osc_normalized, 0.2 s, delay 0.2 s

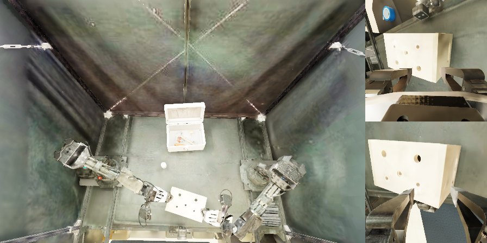R -210 -121 177, 30 43 -85, -13 -87 -48, 54. L -147 84 185, -16 -50 -85, 21 82 -53, 51. Camera -175 8 1137, 44 0 -90, 2 -100 1

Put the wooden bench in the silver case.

[-0.003, 0.000, 0.001, 0.000, 0.000, 0.000, -1.00, 0.001, 0.002, 0.001, 0.000, 0.000, 0.000, -0.91]
